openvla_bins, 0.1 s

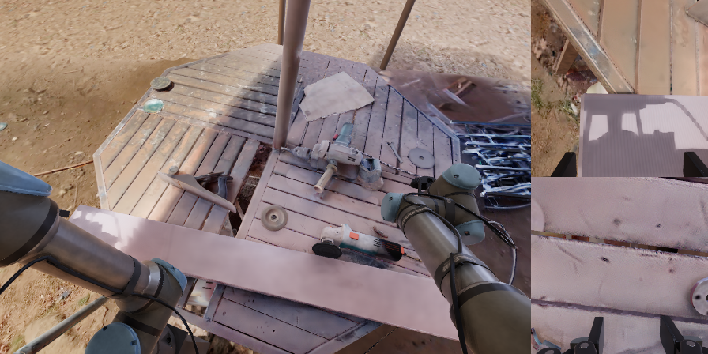R 490 168 919, 0 54 84, 98 17 -11, 51. L -666 122 870, 49 28 82, 87 -4 -50, 87. Camera 901, 0 -54 -84

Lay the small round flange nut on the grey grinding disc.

128 128 128 128 128 128 146 128 128 128 128 128 128 254
